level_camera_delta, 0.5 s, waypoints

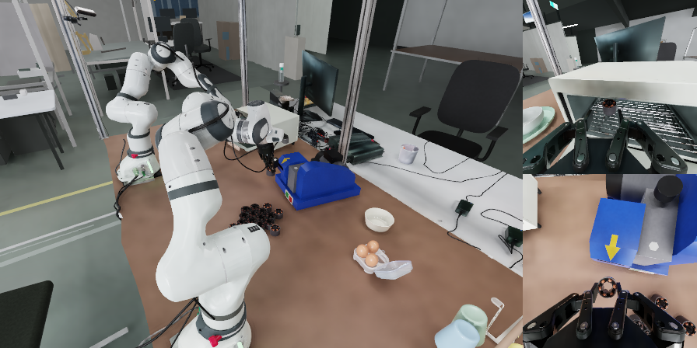R 46 707 1118, 20 96 17, 56 3 -83, 43. L -94 728 1701, 58 26 78, 80 2 -60, 56. Camera 853, 0 55 83, 100 0 0

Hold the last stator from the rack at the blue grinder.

R519502512499505496460 L512522508496504501499
